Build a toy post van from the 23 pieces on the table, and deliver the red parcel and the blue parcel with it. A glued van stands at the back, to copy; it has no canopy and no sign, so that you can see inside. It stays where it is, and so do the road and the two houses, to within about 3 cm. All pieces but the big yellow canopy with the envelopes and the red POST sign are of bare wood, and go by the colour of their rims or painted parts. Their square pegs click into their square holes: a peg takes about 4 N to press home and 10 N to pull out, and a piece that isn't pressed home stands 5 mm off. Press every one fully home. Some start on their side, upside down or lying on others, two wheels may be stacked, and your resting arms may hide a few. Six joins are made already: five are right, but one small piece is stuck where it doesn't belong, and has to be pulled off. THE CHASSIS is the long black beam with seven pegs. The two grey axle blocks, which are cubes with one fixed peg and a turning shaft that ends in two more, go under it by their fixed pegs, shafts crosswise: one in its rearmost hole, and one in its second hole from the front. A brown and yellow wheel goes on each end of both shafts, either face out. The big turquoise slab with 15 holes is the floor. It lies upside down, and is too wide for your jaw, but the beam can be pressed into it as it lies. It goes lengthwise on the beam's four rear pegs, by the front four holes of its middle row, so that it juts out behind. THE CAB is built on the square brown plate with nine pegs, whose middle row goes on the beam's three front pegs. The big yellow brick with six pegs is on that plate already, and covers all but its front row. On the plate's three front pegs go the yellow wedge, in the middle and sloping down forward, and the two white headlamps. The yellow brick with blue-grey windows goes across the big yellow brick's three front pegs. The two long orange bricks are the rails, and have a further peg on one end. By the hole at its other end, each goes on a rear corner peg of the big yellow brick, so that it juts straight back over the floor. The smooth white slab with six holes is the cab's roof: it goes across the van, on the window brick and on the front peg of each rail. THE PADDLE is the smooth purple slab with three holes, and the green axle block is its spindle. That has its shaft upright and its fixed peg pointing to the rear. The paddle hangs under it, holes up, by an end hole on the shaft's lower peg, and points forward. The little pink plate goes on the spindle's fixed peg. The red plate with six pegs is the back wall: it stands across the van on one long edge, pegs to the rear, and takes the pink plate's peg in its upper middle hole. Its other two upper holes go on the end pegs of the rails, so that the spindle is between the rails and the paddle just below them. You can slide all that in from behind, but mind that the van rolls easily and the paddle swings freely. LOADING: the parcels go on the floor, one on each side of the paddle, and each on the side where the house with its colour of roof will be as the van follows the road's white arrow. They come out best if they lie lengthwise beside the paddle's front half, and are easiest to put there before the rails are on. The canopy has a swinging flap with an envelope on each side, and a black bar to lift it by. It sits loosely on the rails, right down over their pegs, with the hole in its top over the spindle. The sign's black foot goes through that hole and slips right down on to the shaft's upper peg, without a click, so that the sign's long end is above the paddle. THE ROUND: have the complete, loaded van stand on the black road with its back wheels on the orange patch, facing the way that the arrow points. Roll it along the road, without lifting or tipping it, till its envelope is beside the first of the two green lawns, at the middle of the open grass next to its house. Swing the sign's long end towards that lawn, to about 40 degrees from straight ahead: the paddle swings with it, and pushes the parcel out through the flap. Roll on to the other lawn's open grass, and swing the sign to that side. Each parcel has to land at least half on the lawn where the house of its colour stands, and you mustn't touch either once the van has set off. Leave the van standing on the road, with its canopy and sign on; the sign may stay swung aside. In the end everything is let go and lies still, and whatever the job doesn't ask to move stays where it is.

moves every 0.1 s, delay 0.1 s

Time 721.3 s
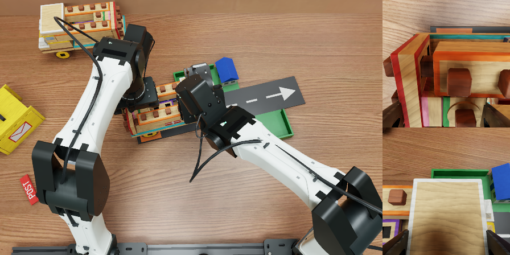C570 R506685340485571569597498524063 L469690332496600501597503523063

L512497504501500495490
L510497502501500496490
L508497500500499496490
L508497500500499496490
L508497500500500496490
L508497501500500496490
L508497501500500496490
L508497500500500496490
L508497501500499496490
L508497501500499496490
L507497501500500497490
L507497501500500497490
L507497501500499496490
L507497501500499497490
L508497501500500497490
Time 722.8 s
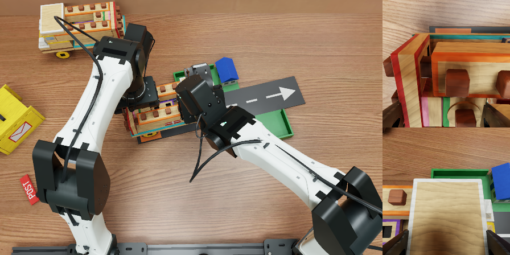C570 R506685340485571569597498524063 L470690332499600501597501523063

L504498500
L504498500
L503498500
L503498500
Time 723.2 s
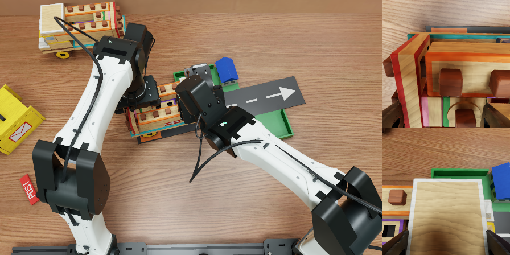C570 R506685340485571569597498523063 L470690332499600501597501524063

L503498500
L503498500
L503498500
L503498500
L503498500
L503498500
L502498500
L502498500
L502498500
L502498500
L502498500
L501497500500500500490
L501498500500500500514
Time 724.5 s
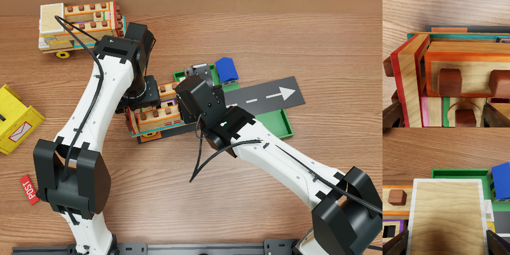C570 R506685340485571569597498523063 L470690332498600500597502523063

L501498500500500500508
L500498500500500500506
L496499500
L497499500
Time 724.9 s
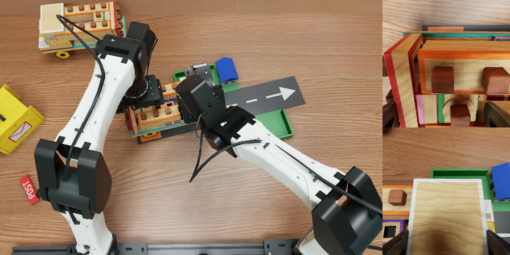C570 R506685340485571569597498523063 L471690332499600501597501523072

L497500500
L496501500
L496496500
L497492500
L497485501
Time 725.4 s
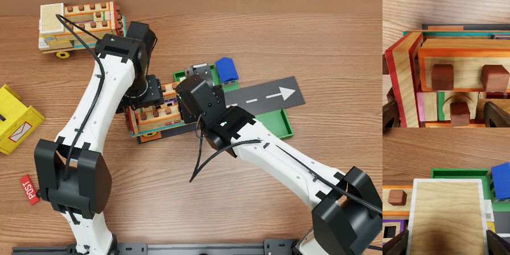C570 R506685340485571569597498523063 L472688332499600500597501523071

L496482502
L490483501500499504500
R503500503 L483487501499498507500
R505499504 L481495501499498508500
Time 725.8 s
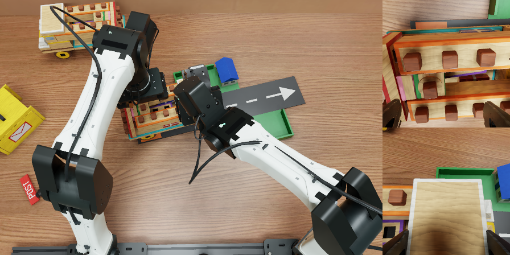C570 R504685339483571568597499526063 L476679332506600502598494521071

R505499504 L481504502499497508500
R504499503 L480508501498497509500
R503499502 L480509501498497509500
R503500502 L479509501498498509500
R503499502 L479508501498498509500
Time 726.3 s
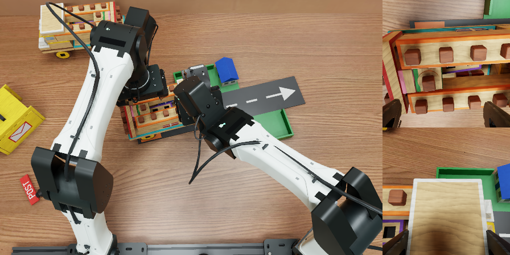C570 R504685339483571568597499526063 L476678333507600502597493521071

R503499502 L481507500498498508500
R503500502 L484506501499498508500
R503499502 L486504501500498506500
R503500502 L490503500500499504500
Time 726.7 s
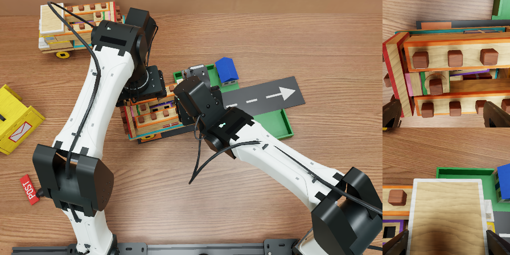C570 R504685339483571568597499526063 L473680333502600501598498522071

R503499502 L494503499
R502499502 L497502498
R502499502 L500502498
R502499502
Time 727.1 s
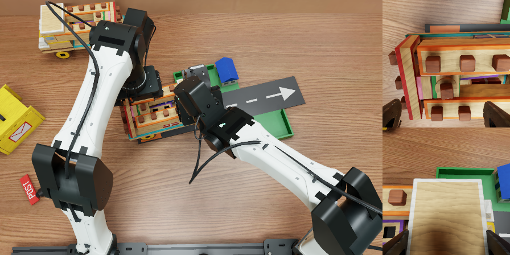C570 R504685339483571568597499526063 L472680333499600501597501523071

R502499502
R502499502
R502499501
R501499501
R501499501
R501499501
R501499501
R501499502
R501499501 L501499500500500500460
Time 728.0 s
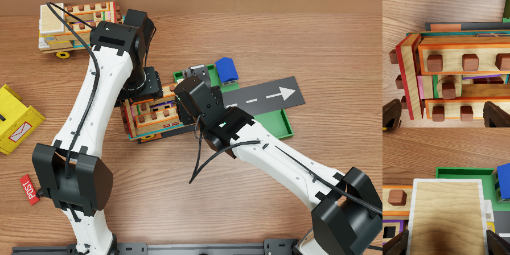C570 R505685339483572568597499526063 L472681332499600500597501523071

L501499500500500500460
L501499500500500500460
L501499500500500500467
R501499501 L501499501501500500479
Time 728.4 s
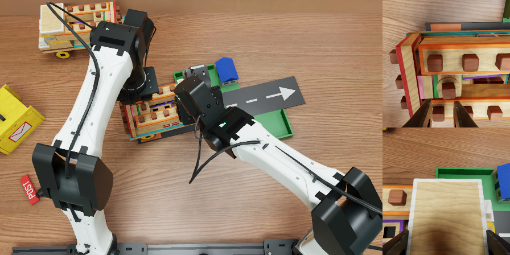C570 R505685339483572568597499526063 L472681332499600500597501523000

R501499501
R501499501
hold
L493498498
L486497497500500499500
L476496493499500491500
L469492491499501482500
